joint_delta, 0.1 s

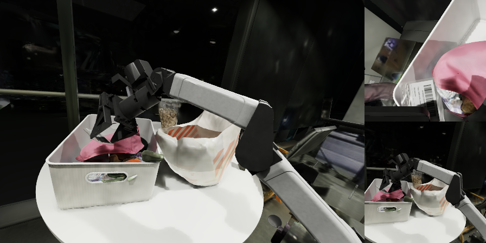R joints 28 147 155 -52 -19 25, 507 349 207, 44 61 -66, 33 -79 -51, 63. Camera 88 404 415, 76 -58 -30, -55 -81 18

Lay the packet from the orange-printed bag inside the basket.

R501481462521495506494
